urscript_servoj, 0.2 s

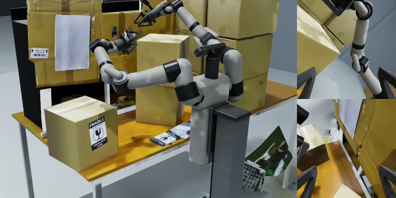R joints -88 21 -13 -58 18 50 -79, 596 -67 608, 37 80 -46, 92 -40 5, 88. L joints -63 40 -21 -82 109 68 -51, 465 40 551, -12 -97 20, -63 23 74, 90. Camera -981 1166 885, 72 -60 -34, -64 -77 0
servoj([-1.5303, 0.3680, -0.2313, -1.0046, 0.3086, 0.8807, -1.3865]) # right
rq_move(5) # right
servoj([-1.0938, 0.7018, -0.3641, -1.4364, 1.9013, 1.1852, -0.8974]) # left
rq_move(0) # left

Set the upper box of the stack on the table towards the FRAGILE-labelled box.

servoj([-1.5361, 0.4884, -0.2576, -1.0012, 0.3075, 0.9730, -1.3952]) # right
rq_move(3) # right
servoj([-1.2333, 0.6082, -0.4114, -1.3587, 1.8961, 1.2231, -0.7732]) # left
rq_move(2) # left
